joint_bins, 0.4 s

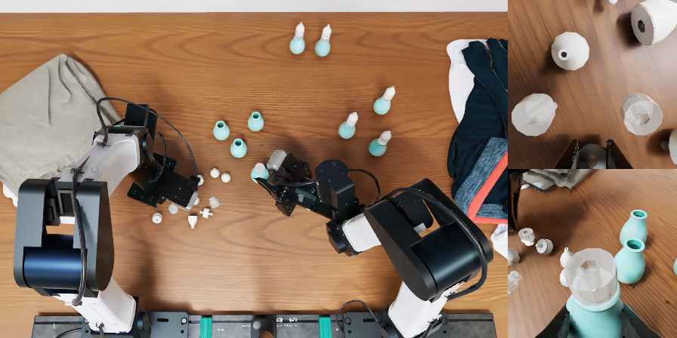R joints 28 108 24 60 -29 -11, 306 7 68, 48 80 -36, 86 -51 -1, 26. L joints -2 105 57 -46 10 111, 279 210 22, -7 -16 -98, -92 39 0, 18. Camera 24 30 908, 33 -1 -94, 0 -100 1

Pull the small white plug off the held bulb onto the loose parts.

127 128 128 128 126 128 44 128 128 128 128 128 128 20
